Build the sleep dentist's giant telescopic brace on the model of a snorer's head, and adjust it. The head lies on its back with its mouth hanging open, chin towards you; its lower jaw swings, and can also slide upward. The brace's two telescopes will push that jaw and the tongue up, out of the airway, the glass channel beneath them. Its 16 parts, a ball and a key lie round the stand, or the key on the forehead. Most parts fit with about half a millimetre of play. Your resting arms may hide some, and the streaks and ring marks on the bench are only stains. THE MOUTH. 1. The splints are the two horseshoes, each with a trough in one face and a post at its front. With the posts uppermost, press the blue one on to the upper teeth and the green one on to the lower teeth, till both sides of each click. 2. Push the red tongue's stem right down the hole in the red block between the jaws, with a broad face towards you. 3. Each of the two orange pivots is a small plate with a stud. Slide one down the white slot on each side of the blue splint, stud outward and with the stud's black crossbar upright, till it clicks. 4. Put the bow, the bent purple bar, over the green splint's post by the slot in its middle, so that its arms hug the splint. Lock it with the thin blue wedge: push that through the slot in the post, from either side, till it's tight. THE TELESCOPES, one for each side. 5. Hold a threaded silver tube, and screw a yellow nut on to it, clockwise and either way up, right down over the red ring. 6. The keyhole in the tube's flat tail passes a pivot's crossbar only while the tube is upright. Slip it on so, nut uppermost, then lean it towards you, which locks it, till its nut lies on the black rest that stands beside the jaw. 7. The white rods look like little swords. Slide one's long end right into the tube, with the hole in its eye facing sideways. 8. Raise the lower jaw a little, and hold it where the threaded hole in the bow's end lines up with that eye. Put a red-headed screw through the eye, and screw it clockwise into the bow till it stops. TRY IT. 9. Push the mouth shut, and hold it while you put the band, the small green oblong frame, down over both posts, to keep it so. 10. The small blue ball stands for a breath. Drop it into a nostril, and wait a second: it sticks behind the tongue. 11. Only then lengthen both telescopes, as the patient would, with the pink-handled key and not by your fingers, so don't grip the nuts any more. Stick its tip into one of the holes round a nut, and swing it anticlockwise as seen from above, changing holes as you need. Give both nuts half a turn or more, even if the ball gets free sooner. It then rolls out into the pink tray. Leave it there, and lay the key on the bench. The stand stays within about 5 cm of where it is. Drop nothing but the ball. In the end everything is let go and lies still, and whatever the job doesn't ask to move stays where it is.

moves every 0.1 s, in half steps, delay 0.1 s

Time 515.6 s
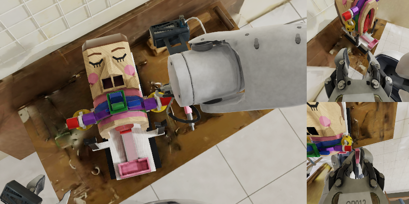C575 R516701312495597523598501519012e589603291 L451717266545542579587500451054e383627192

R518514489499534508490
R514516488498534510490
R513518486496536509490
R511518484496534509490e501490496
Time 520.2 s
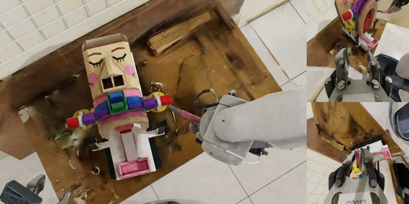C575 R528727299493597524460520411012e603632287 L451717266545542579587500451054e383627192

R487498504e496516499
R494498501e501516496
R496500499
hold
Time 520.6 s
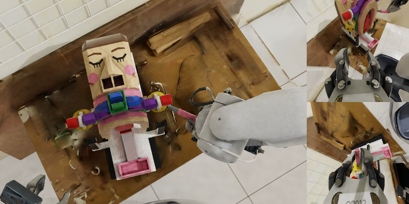C575 R526727300493597524460520411012e602634287 L451717266545542579587500451054e383627192

hold
hold
R504498511501484496490
R509494526501470492490
R514490537504464491490
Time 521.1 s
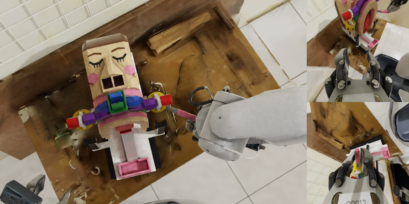C575 R526727301493597524467520408012e603633287 L451717266545542579587500451054e383627192

R513490539504464491490
R509490538504466491490
R505488540504466491490
R501488541504464491490
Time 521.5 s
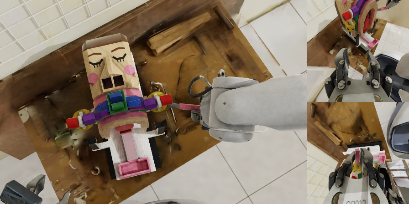C575 R528725308493597523495523403012e603629287 L451717266545542579587500451054e383627192

R500488543504464491490
R498488544506466491490
R496486546506466491490
R492486545506466491490
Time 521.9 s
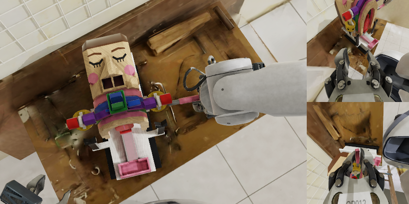C575 R528723314493597523523524405012e601625289 L451717266545542579587500451054e383627192

R488486545506466491490
R485488536504464491490
R485488536504464491490
R484488532504468491490
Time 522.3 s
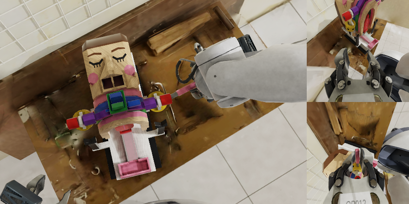C575 R525721322493597524548524416012e597622291 L451717266545542579587500451054e383627192

R485490526503472492490
R486492520503478494490
R494496513501488496490
R494496511500490498490
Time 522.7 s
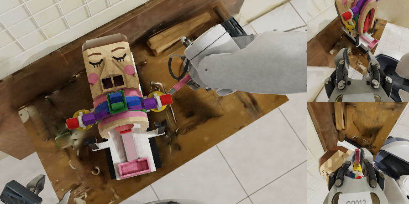C575 R523720326494597524564522426012e593620292 L451717266545542579587500451054e383627192

R492496513501488496490
R490494512503486496490
R488494512503486496490
R490494510501486496490
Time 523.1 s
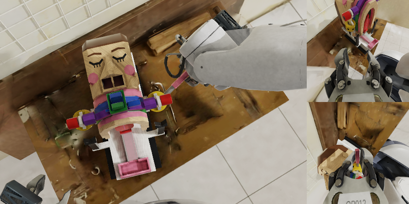C575 R521719328494597524571521433012e591619293 L451717266545542579587500451054e383627192

R494496509500492498490
R497498506
hold
hold
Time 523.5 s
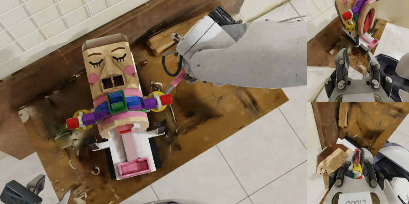C575 R520719330494597524574520436012e588618293 L451717266545542579587500451054e383627192

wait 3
R488496510503484496490
R476492518503468492490
R470490519502464490490
R470492519502464490490e446464508
R468492517504464491490e438454505
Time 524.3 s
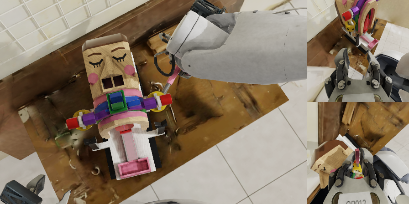C575 R515717332494597524587517454012e584617294 L451717266545542579587500451054e383627192

R470490517504464491490
R467492514504464491490
R467494512504466489490e438466497
R466494508504464491490e430462493
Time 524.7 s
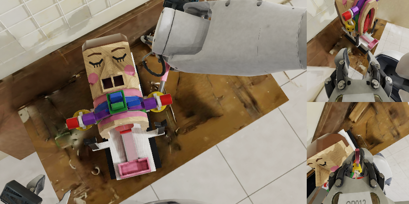C575 R508716335494597524597511479012e573610295 L451717266545542579587500451054e383627192

R466494508504462491490
R467496504504464491490
R463496501504464491490
R489498504500490498490e475486493
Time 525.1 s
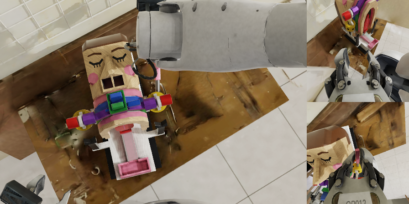C575 R501715336495597525600504506012e562605294 L451717266545542579587500451054e383627192

R515498507499518506490e504492499
R523496518499520504490
R514496521500512502490
R518496522500514502490
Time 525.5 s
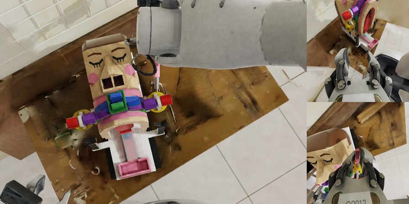C575 R502714338494597525600506500012e561604293 L451717266545542579587500451054e383627192

R525500519497520504490
R533502506497528508490
R539504497498534510490e531492500
R541508485496534509490e531490500
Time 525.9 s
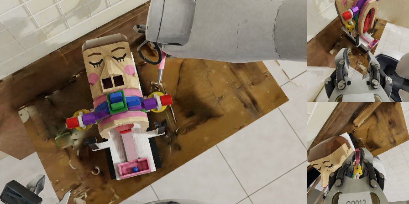C575 R507714341494597525598510483012e565604294 L451717266545542579587500451054e383627192

R543506490499534508490
R541508485496536509490
R534506480496534509490
R533506478496534509490
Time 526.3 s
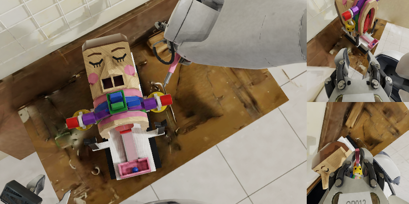C575 R516716338495597524590515458012e573603294 L451717266545542579587500451054e383627192

R533508476498534510490
R531508473498534510490
R530508471496534511490
R528508471496536511490
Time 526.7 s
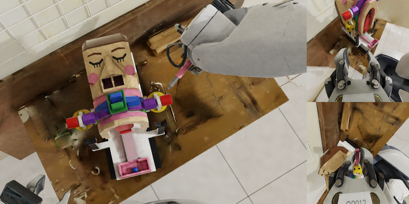C575 R524717333494597524573521435012e582604293 L451717266545542579587500451054e383627192

R526510468498536510490
R523510464498534510490
R521510461496534509490
R519510461496534509490
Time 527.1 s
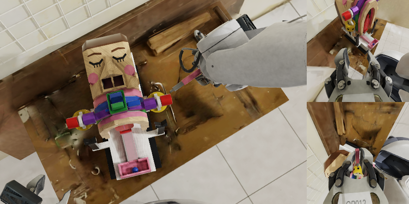C575 R529719328494597525555524420012e588606292 L451717266545542579587500451054e383627192

R517510461496534509490
R514512458496536509490
R512512457496536509490
R508514455496534511490
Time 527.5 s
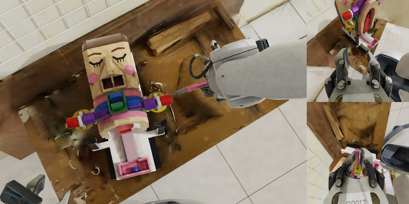C575 R532721320494597525527525407012e594608290 L451717266545542579587500451054e383627192

R508514455496534511490
R505512452496536509490
R500512453496536509490
R497512453496534509490
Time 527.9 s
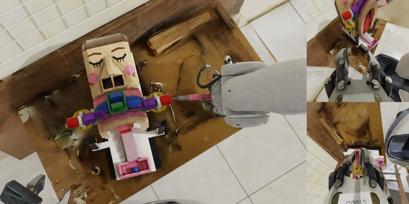C575 R533723312493597525500525403012e599613289 L451717266545542579587500451054e383627192

R497512453496534509490e526546493
R493512452496534509490e526554491
R489512451496536511490
R486510455496532511490
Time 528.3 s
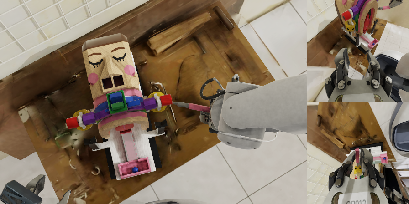C575 R533725305494597525477523405012e602620288 L451717266545542579587500451054e383627192

R488510463497526508490
R489508470497522506490e512546492
R491504480497512504490e516542489
R491504482497510506490
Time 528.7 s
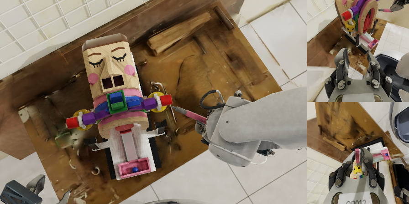C575 R531727298494597525459520411012e603627288 L451717266545542579587500451054e383627192

R492502486499512504490
R493504482497512504490
R491504482497512504490e508534489
R491502484499514504490e510540488
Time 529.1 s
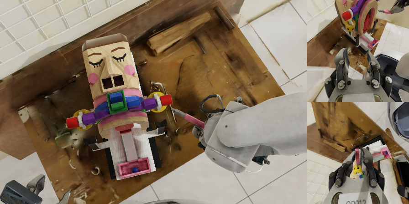C575 R530727296493597525453519414012e604630287 L451717266545542579587500451054e383627192

R493504482497512504490
R496502489497504504490
R499500496
hold
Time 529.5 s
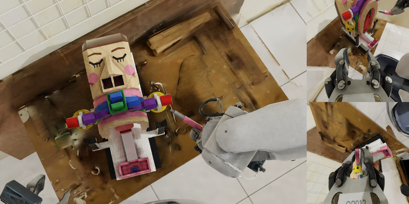C575 R529728294493597525447517417012e605635286 L451717266545542579587500451054e383627192

R499500496
R499500496
hold
hold
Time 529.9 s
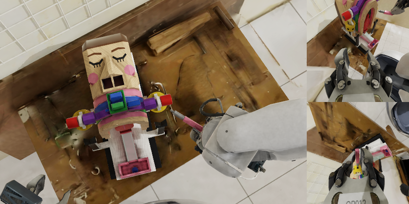C575 R528728294492597524447517417012e605635286 L451717266545542579587500451054e383627192

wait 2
R493500503
R489498506
R493498507
R493498505e501518494
R491498506e499522494
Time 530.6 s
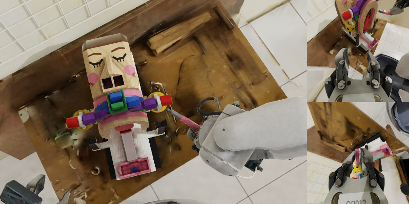C575 R527727295492597524448517416012e604635286 L451717266545542579587500451054e383627192

R491500504
R491500506
R490498508
R490498508
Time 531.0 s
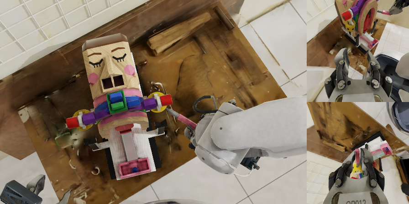C575 R525727295492597524447517417012e604638285 L451717266545542579587500451054e383627192

R497500504e501512496
R500500502e503512494
hold
hold
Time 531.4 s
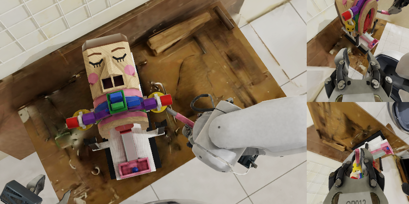C575 R524727296492597524447517417012e603639285 L451717266545542579587500451054e383627192

hold
hold
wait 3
R508498514501486496490
R513494527501470492490
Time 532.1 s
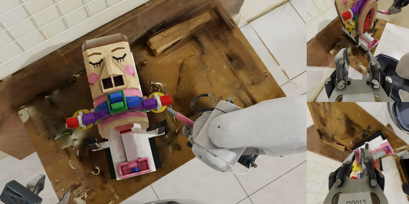C575 R524727296492597523452517414012e604639285 L451717266545542579587500451054e383627192

R518492536502466490490
R517490538504466491490
R515490539504466491490
R513490539504466491490
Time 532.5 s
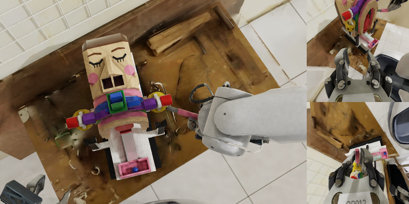C575 R527726302492597523474520406012e605635285 L451717266545542579587500451054e383627192

R509490540506466491490
R505490542506466491490
R503488541504466491490
R501488541504466491490
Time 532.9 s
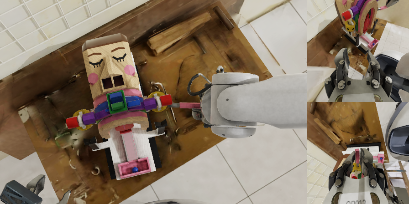C575 R528724309493597523501523403012e605631286 L451717266545542579587500451054e383627192

R496488542504466491490
R493488539504466491490
R490486541505466493490
R491488539505466493490
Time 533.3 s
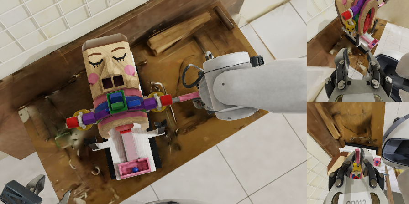C575 R528722316494597522528523407011e602628288 L451717266545542579587500451054e383627192

R487488538504466491490
R485488538504466491490
R481486537503466492490
R482488533503466492490
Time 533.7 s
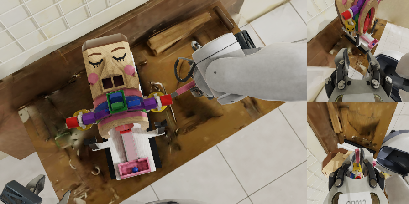C575 R525720323494597523552522418011e598625290 L451717266545542579587500451054e383627192

R478488533506466491490
R476488530504466491490
R475490528503466492490
R473490527503466492490
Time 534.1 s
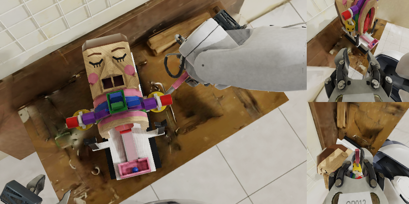C575 R520718328494597523573520435011e592622292 L451717266545542579587500451054e383627192

R471490523504466491490e451462513
R470490521504466491490e445452512
R472490521504464491490
R470492517504464491490
